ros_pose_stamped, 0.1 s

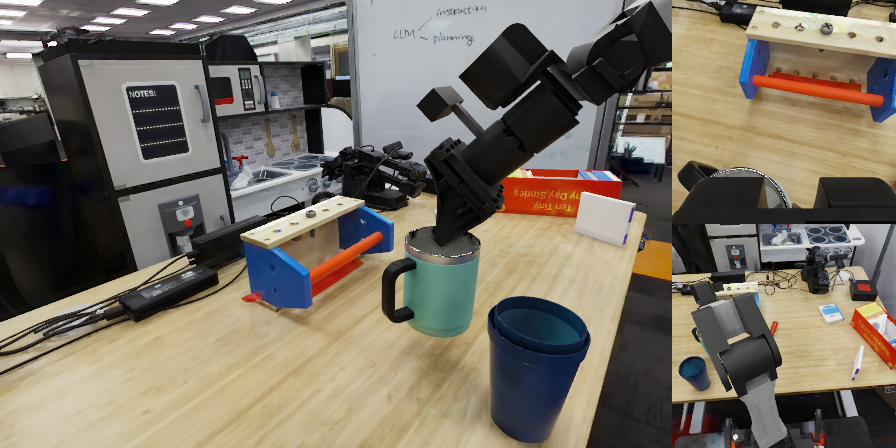R 416 162 146, 70 15 -70, 20 -98 -1, 7. Camera 238 587 342, 61 -71 -36, -77 -64 -5
pose: {position: {x: 0.4165, y: 0.1621, z: 0.1458}, orientation: {x: -0.918, y: -0.093, z: -0.384, w: 0.044}}
gripper: {position: 0.0067}

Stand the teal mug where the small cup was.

pose: {position: {x: 0.4302, y: 0.1984, z: 0.1408}, orientation: {x: -0.915, y: -0.128, z: -0.379, w: 0.056}}
gripper: {position: 0.0000}
